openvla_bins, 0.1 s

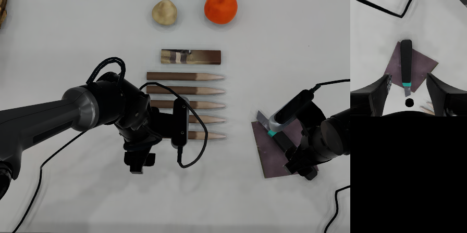R 256 69 795, 2 24 97, -81 57 -13, 59. L -52 55 796, 12 35 93, 7 -94 34, 60. Camera 861, -1 -40 -92

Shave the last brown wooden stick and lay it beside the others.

128 128 128 128 128 128 154 128 128 128 128 128 128 153
